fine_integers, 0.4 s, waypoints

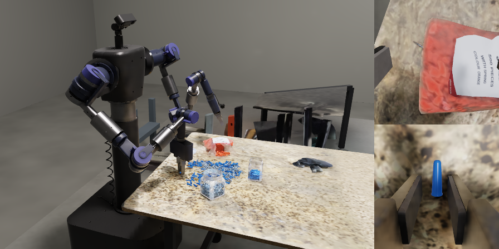R 343 -129 17, 0 0 -100, 85 -53 0, 20. L 434 309 154, 38 14 -91, 35 -94 0, 86. Camera 937 -1677 874, -32 88 -34, 94 34 0
34253,-12851,1667,-27513,-15156,-16,2028,43430,30887,15428,-29522,-5406,-6327,8619

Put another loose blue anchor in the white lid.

34359,-12846,1689,-27593,-15183,19,0,43421,30901,15411,-29522,-5411,-6320,8644
